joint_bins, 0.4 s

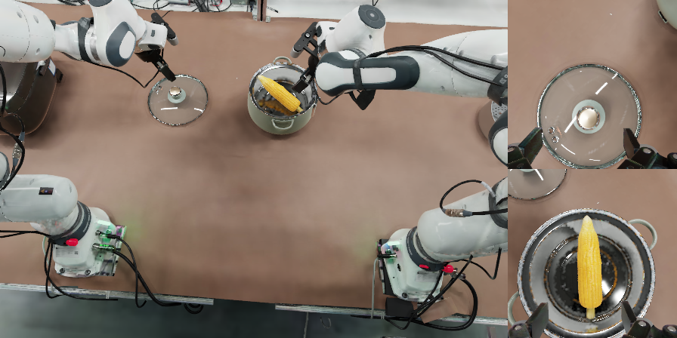R joints 7 5 29 -129 13 154 -34, 489 -145 219, 18 33 -93, 88 -48 0, 78. L joints 4 5 -25 -134 -8 152 35, 528 316 176, 16 -19 -97, -76 -65 0, 86. Camera -174 -28 1071, 37 2 -93, 7 -100 1

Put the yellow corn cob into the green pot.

128 128 128 128 128 128 128 229 128 128 128 128 128 128 128 254
